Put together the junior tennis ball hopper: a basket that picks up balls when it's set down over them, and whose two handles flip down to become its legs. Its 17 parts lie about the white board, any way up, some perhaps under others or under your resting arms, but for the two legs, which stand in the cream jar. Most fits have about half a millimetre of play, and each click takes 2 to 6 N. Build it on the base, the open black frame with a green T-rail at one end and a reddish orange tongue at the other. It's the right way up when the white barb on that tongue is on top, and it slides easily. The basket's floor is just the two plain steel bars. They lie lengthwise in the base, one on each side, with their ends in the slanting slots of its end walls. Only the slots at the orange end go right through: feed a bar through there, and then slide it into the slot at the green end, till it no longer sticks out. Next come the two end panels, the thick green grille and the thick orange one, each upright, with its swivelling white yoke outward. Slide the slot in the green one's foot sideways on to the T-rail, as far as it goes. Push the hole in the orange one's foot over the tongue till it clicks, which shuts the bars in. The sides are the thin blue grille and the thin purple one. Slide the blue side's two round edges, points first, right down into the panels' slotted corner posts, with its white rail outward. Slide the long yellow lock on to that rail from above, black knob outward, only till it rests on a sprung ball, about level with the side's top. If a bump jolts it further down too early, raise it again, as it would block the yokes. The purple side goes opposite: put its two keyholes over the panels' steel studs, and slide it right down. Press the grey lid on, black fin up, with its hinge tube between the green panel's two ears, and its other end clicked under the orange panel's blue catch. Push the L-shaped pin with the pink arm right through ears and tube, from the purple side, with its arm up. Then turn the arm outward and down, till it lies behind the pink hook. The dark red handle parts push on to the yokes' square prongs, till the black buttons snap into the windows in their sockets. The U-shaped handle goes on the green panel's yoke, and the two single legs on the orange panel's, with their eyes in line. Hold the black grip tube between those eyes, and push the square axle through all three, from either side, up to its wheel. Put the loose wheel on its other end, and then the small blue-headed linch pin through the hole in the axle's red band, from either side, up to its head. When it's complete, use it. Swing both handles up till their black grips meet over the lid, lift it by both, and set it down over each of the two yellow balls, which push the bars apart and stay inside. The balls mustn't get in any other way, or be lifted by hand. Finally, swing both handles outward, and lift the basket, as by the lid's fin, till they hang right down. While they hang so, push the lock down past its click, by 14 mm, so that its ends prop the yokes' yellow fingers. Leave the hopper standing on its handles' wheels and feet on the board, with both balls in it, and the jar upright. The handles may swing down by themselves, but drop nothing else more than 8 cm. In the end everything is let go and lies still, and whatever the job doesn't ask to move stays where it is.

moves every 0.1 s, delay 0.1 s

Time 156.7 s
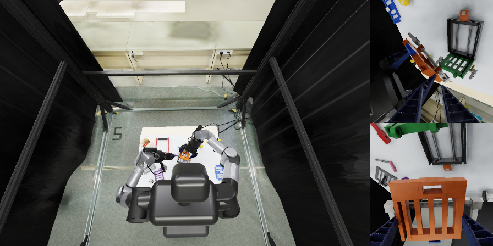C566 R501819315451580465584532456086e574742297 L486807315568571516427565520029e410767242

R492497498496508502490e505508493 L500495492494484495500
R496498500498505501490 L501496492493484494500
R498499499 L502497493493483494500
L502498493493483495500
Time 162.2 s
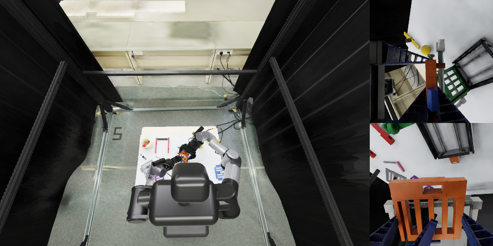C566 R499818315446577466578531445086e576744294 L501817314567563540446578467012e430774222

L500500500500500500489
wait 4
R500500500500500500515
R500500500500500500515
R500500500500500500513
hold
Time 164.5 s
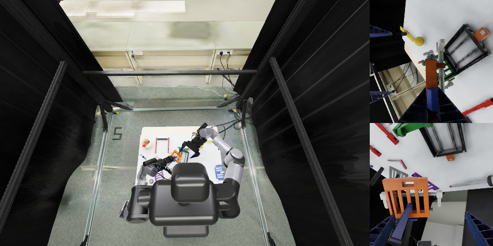C566 R505809319446577466578531446098e580740296 L484816314567563539446578467012e418769220

R500497502504494501492 L462500500
R501498502502496500500 L476502500
R500499502504495500486 L476501500
R500500502507492501487 L469499499
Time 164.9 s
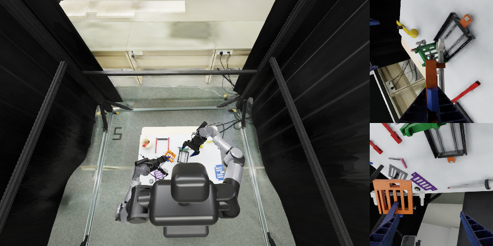C566 R505808320448578467581534452085e580739297 L472816313567563540446578467012e412766219

R499499503509490501493 L461501500
R500499502505494500500 L477501499
R500500502505494500486 L476501499
R501502502507491501486 L469499499
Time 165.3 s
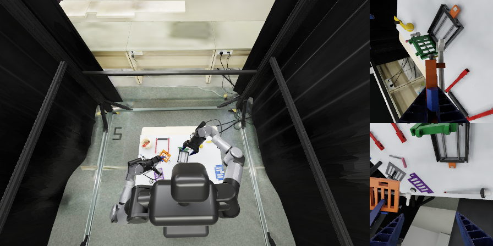C566 R505808321450581469585539464072e580738297 L461815313567563540446578468012e407762218

R500501503508490501492 L460501500
R500501502505494500500 L477501499
R499501502505494500486 L477501499
R499502503508491501486 L470499499
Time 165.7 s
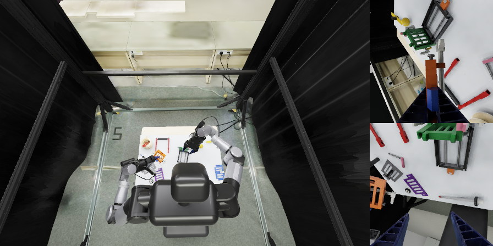C566 R506809322452583471588543477059e579737298 L450814313567563540446578468012e403759218

R499502503509490501492 L460500500
R500503504510488501485 L465500499
R501505506512485501486 L470500499
R500506506512485501492 L484500500
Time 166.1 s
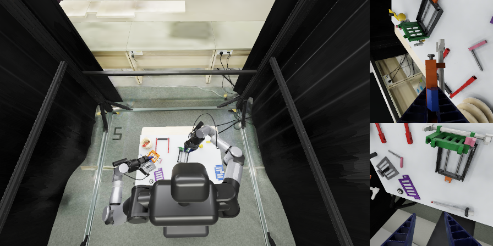C566 R506810323455586475589546498039e579737298 L436814312567563540446578467012e400756218

R499506506512485501500 L494500501
R500507506512485501500
R500508506512485501500
R500509506512485501500
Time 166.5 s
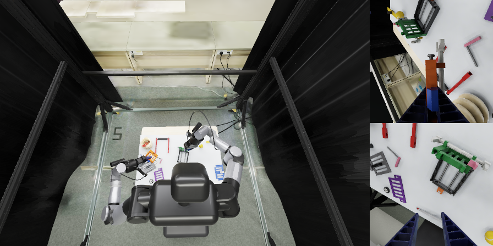C566 R506813327457589481585546526034e579737298 L434814312566563540446577467012e399755219

R500509506512486501500e500507496
R500510505512486501500e501508495
R498509504512485502500
R499510505512485502500
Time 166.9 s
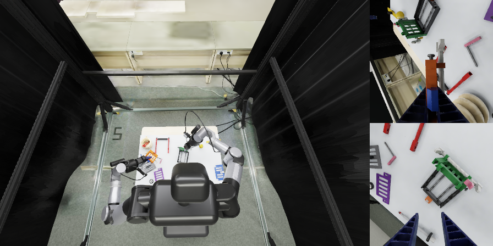C566 R506816330458590489575541551034e579739297 L434814312567563540446578467012e399755219

R502511505512486501500
R502512505512486501500
R501512505512485501500
R501512505511485501500
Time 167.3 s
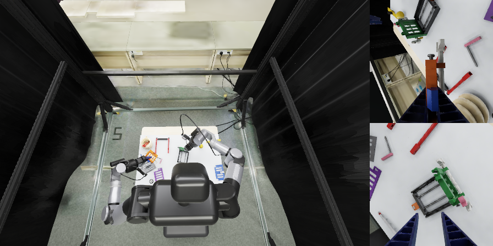C566 R506821332457590497560532573034e581740295 L433814312567563540446578467012e399755219

R501512505511486501500
R502512504512486501500
R501512503512485501500
R501512503512485501500
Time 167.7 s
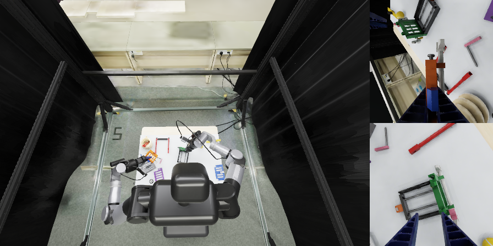C566 R506825335455589502545520587034e582742294 L433814312567563540446578467012e399755219

R501512503512486501500
R501514502509489500500
R499514501506493500500
R499513501504495500500
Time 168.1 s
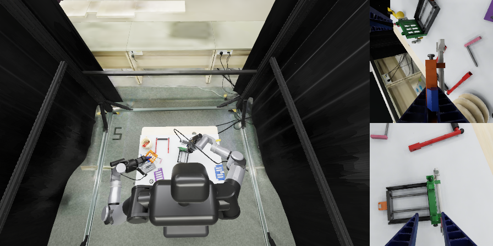C566 R506830337452587508525504597034e584744291 L433814312567563540446578467012e399755219

R499511500503495500500
R500506500502497500500
R499505499
R498506500
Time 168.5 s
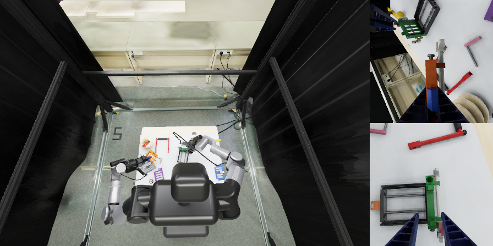C566 R505833337451587509520501598034e583746291 L433814312567563540446578467012e399755219

R497507500
R498506500
R498506500
R499505499501499500500
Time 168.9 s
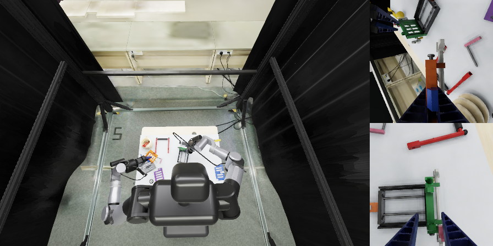C566 R504835338451587510520500598034e582746291 L433814312567563540446578467012e399755219

R499503499
R500502499
hold
hold
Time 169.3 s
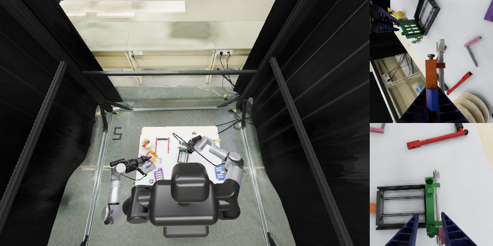C566 R504836338451586510519500598034e581747290 L433814312567563540446578467012e399755219

hold
R498503499
R496504500
R496506500
R497506501500499499500
R498505501
